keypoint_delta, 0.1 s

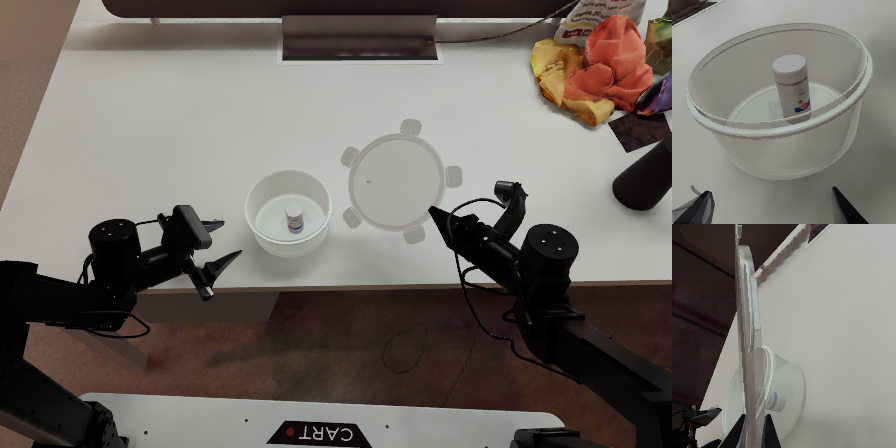R 172 634 379, -61 22 76, 53 83 19, 9. L -178 727 379, 76 33 56, 56 11 -82, 61. Camera 793, 2 87 49, 100 -2 0

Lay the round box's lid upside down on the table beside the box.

R525505498502508500496490500 L492502510500508486517504485
